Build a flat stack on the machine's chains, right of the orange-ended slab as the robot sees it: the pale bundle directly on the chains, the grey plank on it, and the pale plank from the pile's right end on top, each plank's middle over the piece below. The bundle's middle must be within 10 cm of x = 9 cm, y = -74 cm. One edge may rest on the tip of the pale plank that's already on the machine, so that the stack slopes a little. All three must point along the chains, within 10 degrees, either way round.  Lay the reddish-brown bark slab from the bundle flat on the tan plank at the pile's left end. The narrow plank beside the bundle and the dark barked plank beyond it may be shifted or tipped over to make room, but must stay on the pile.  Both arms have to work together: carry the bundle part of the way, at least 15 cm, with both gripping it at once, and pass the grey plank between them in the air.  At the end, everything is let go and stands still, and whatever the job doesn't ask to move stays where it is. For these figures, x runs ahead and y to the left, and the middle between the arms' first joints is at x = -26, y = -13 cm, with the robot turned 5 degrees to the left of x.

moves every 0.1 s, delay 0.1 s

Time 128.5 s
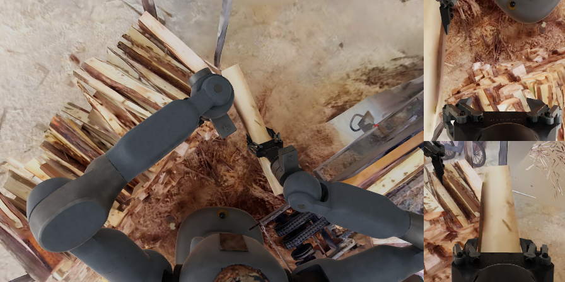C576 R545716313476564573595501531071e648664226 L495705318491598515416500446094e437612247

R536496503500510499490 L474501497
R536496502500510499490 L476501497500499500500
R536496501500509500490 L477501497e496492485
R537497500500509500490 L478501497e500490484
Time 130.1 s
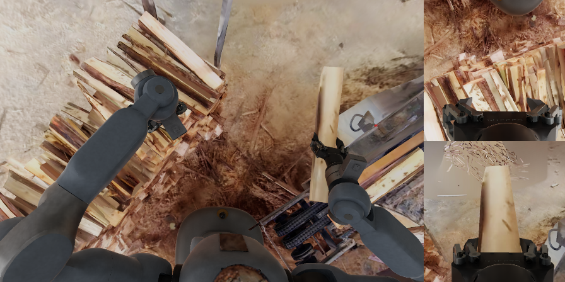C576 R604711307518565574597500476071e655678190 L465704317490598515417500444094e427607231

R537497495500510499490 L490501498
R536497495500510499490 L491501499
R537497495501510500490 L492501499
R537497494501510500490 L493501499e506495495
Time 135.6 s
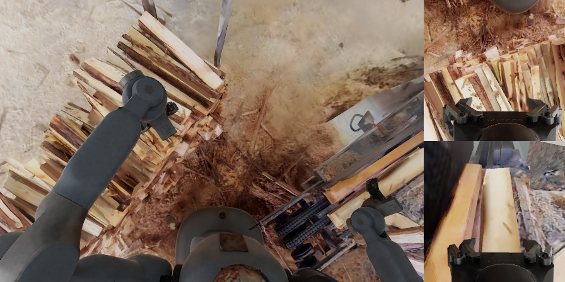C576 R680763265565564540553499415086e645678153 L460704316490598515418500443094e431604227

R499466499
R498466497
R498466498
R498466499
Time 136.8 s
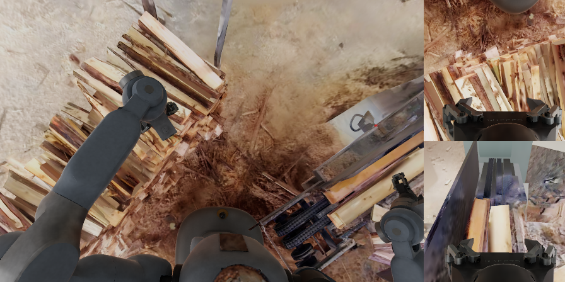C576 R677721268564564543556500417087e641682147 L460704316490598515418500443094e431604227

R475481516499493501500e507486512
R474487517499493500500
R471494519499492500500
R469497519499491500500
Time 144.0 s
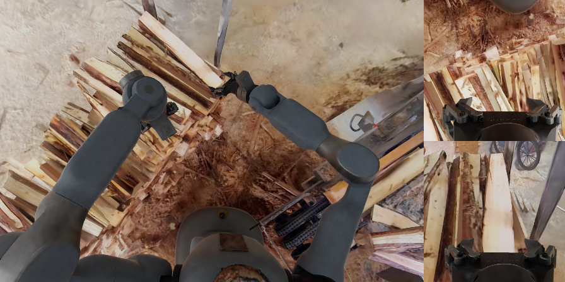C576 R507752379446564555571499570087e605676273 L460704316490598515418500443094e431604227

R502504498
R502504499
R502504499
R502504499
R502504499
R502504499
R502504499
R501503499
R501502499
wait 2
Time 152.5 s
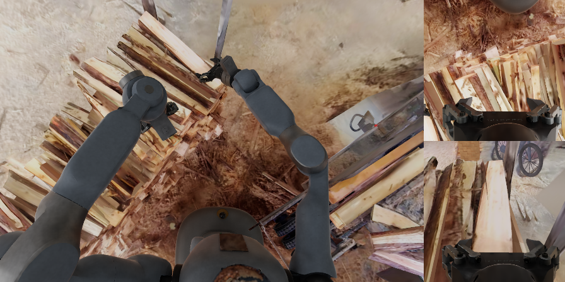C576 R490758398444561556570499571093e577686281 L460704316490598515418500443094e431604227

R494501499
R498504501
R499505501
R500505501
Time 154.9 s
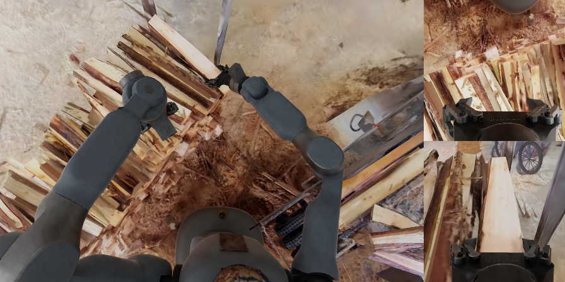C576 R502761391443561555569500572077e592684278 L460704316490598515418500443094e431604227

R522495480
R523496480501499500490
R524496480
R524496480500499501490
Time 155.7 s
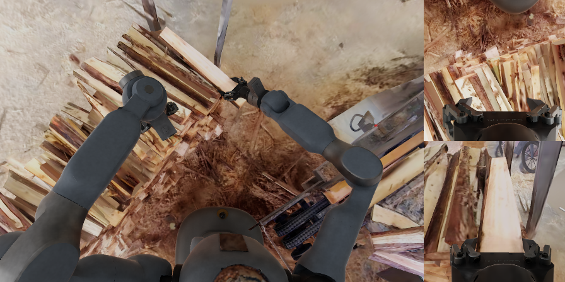C576 R517761377442561554568500574077e611680270 L460704316490598515418500443094e431604227

R509496494
R507498495
R507499496
R508500496500499501490
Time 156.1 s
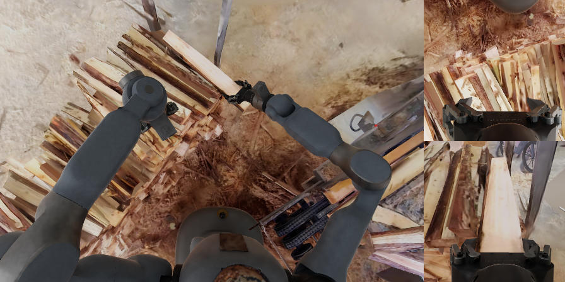C576 R520761374441560554567500574077e615679268 L460704316490598515418500443094e431604227

R508501496
R507502497
R507502497
R508503496
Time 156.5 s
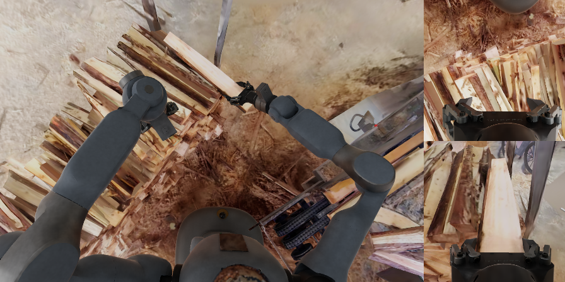C576 R522761373440560553566500575077e617679266 L460704316490598515418500443094e431604227

R508504496
R507504497
R505504498
R505504499
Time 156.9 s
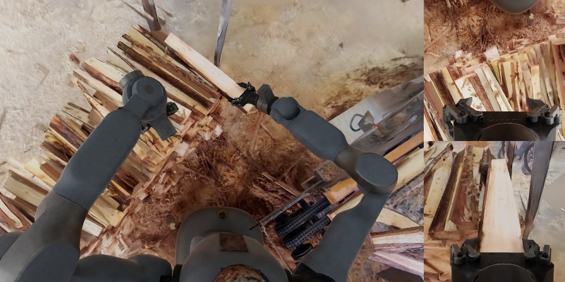C576 R523761372440559553566500575077e618679266 L460704316490598515418500443094e431604227

R505504499
R505504499
R505504499
R505504499
R504504499
R504504499
R504504499500501499515
R504504499500501499515
R504504499499500499513
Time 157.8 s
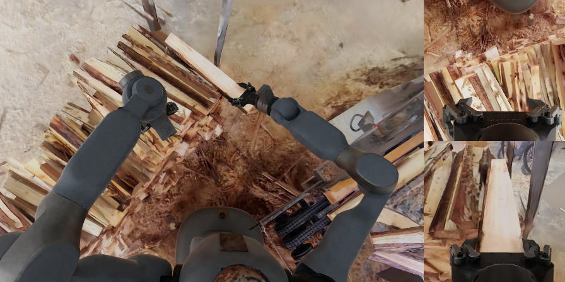C576 R524763371441560554567500574086e619679265 L460704316490598515418500443094e431604227

R500499501500500500505
R500498502
R499498501
R498498501
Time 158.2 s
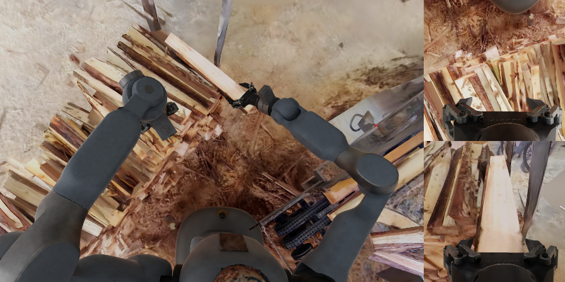C576 R525763371441560553567500574090e618679266 L460704316490598515418500443094e431604227

R488498509
R477498517499499499500
R471497521
R474496525
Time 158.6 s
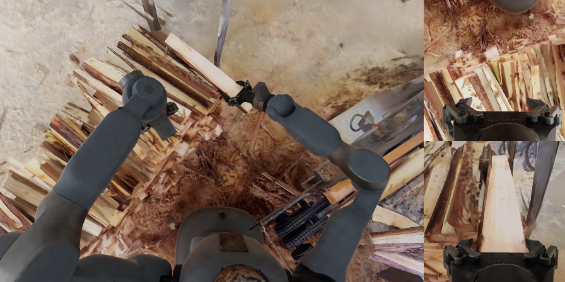C576 R517763376441562552566500575090e611680270 L460704316490598515418500443094e431604227

R475499524500500499500
R474499523
R476497522499501500500
R482499519
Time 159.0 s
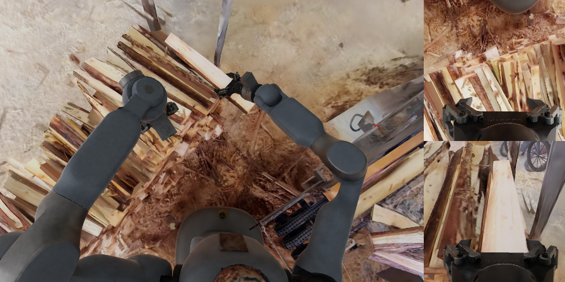C576 R507763385441563551565500576090e599682276 L460704316490598515418500443094e431604227

R485498516500500499500
R492498510
R493498508
R493500508
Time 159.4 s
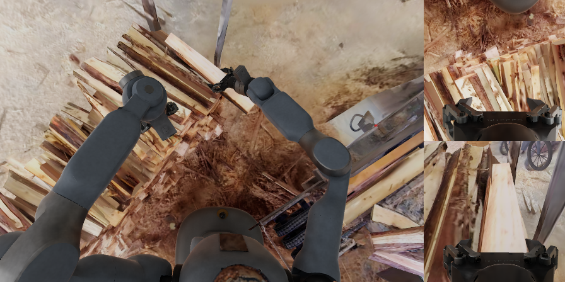C576 R504763389442564551565499576090e592683278 L460704316490598515418500443094e431604227

R490500506
R493499506
R494499506
R494499505
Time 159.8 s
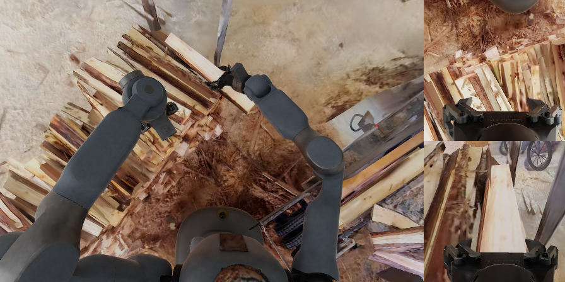C576 R501763392442564551565499576090e587684279 L460704316490598515418500443094e431604227

R494499504
R494499504499500500500
R494499503
R497499502
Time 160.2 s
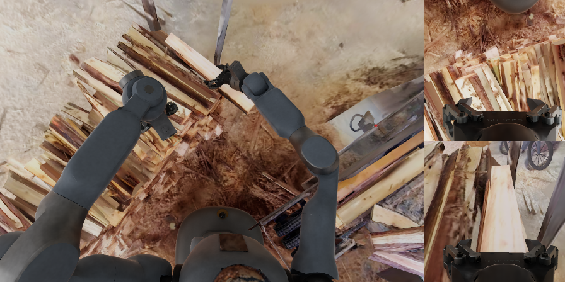C576 R499763393442564550565500576090e584685280 L460704316490598515418500443094e431604227

hold
hold
hold
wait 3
R499499500500500500460
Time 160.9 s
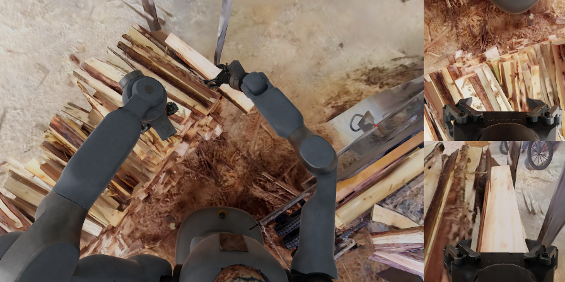C576 R499763393442564550565500576090e583685280 L460704316490598515418500443094e431604227

R499499500500500500460
R499499500500500500460
R499499501500500500460
R500499501500500500460
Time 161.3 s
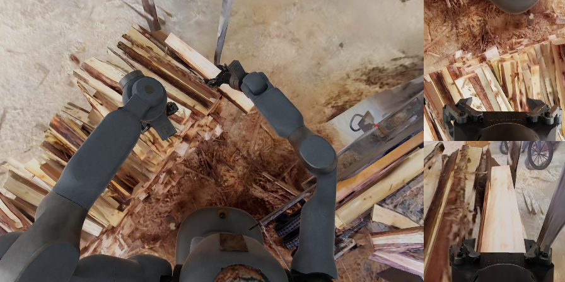C576 R499763393442564550565500576078e583685280 L460704316490598515418500443094e431604227

R500499501500500500460
hold
hold
R505479494
R511459488501501500490
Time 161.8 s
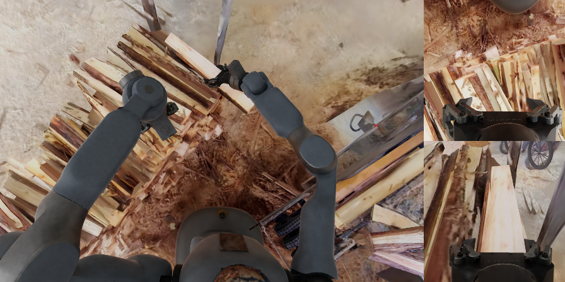C576 R500763392443566549565501576078e587683279 L460704316490598515418500443094e431604227

R514456482
R511465475502501502490
R509479469
R509481468500500501490
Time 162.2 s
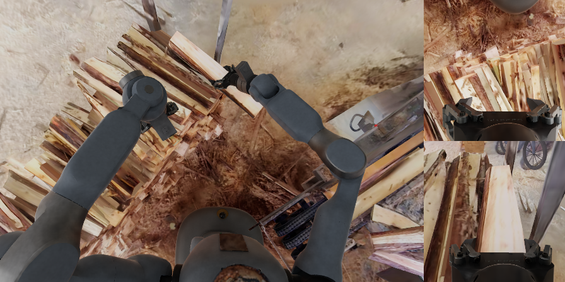C576 R507752384444565551568500574078e599675276 L460704316490598515418500443094e431604227

R511478470501501501490
R512479470
R512481469501501501490
R512480470
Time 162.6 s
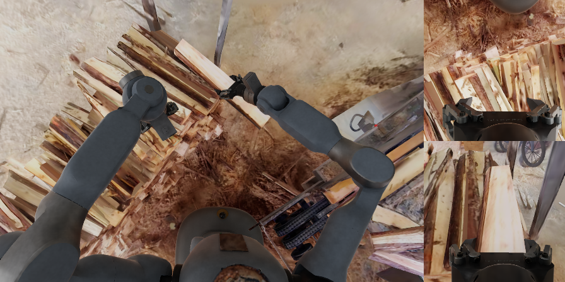C576 R513748372446566552569500572078e612671269 L460704316490598515418500443094e431604227

R511480470502501502490
R512480471502502502490
R513480470e525485479
R512479471502501501490e523484478
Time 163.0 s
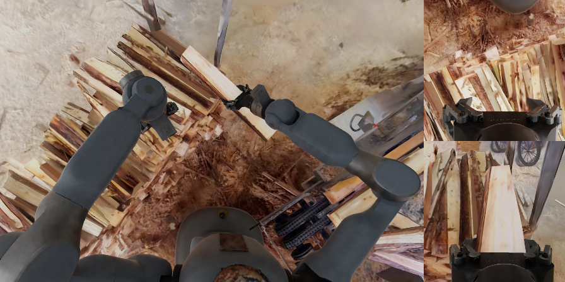C576 R520743358447566554571501570078e625667259 L460704316490598515418500443094e431604227

R515479473502503501490
R517481473501504501490
R517481473501504500490
R518480475502505501490
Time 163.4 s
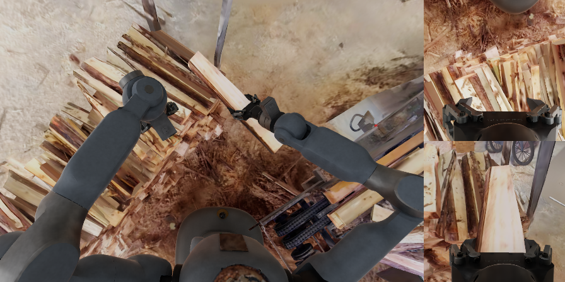C576 R527738346451566557576500566078e634664250 L460704316490598515418500443094e431604227

R520479475502507501490
R520480477502507501490e518489473
R519478478502508501490e516488473
R523477480502510500490
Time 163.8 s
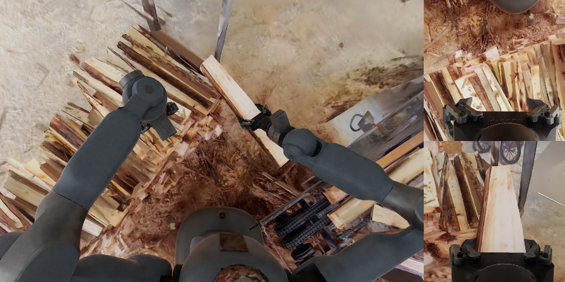C576 R536733336457565562583500556078e641662239 L460704316490598515418500443094e431604227

R524478481502510500490
R523478481502510501490
R524477483502511501490
R524476484502511501490
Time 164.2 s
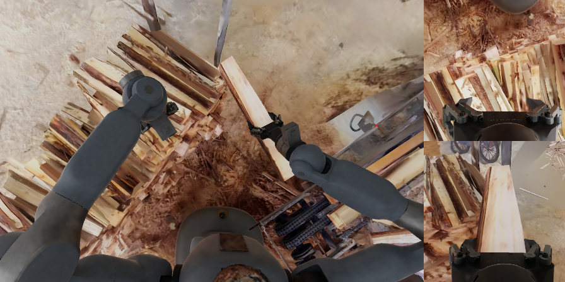C576 R548727328468566568591500542078e646661228 L460704316490598515418500443094e431604227

R525476484502511501490
R526477485503511500490
R526478486503511500490e508498476
R527479486502511501490e508500476
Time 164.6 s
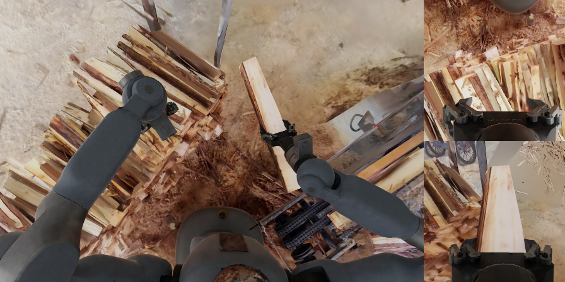C576 R558721320480566573596500526078e650662218 L460704316490598515418500443094e431604227

R530481487502512500490
R531483489502512500490
R530484490503511500490
R533485492503511500490
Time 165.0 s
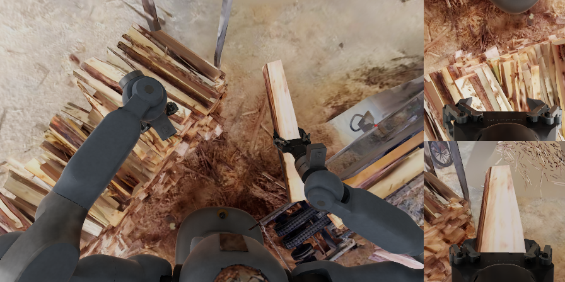C576 R571716314493566575600500510078e653665209 L460704316490598515418500443094e431604227

R533486492502511500490
R534488494502511500490
R535489496503510500490
R535491495502510500490
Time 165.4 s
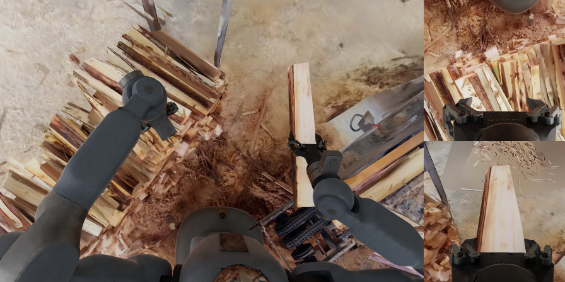C576 R585714310504566575600500495078e655670200 L460704316490598515418500443094e431604227

R536491496502510500490
R536491496502510500490
R537491497502510500490
R537491497502510500490
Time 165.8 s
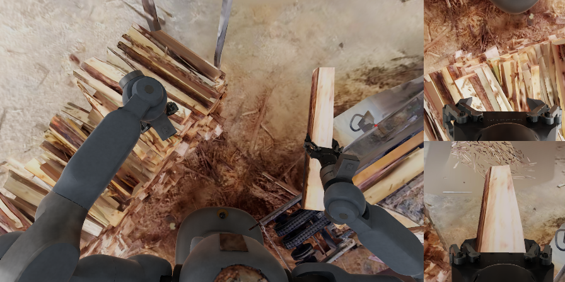C576 R598713307513566574598500483078e655676193 L460704316490598515418500443094e431604227

R538492497502511500490
R537492497502511500490
R537492496502511500490
R539492496502511500490
